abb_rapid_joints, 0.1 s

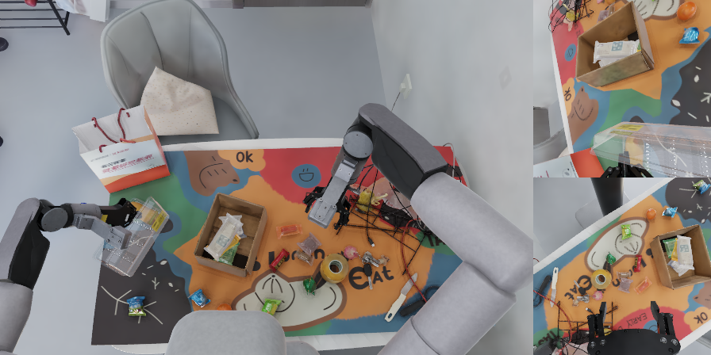R joints 136 33 -148 -87 55 -34 80, 372 -184 303, -28 20 -94, 56 83 0, 70. L joints -36 66 46 -80 1 -33 -57, 456 301 120, 27 -55 -79, -77 37 -52, 0. Camera 47 -30 1237, 42 -2 -91, -4 -100 1
T_ROB_R: MoveAbsJ [136.2,33.4,-148.4,-86.5,54.6,-34.3,79.6], vmax, fine, tool0;
T_ROB_R: g_MoveTo 70.0;
T_ROB_L: MoveAbsJ [-35.6,66.5,46.1,-79.7,1.2,-33.0,-56.7], vmax, fine, tool0;
T_ROB_L: g_MoveTo 0.0;

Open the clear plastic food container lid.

T_ROB_R: g_MoveTo 70.4;
T_ROB_L: MoveAbsJ [-36.2,67.5,45.6,-81.0,-0.6,-32.4,-58.4], vmax, fine, tool0;
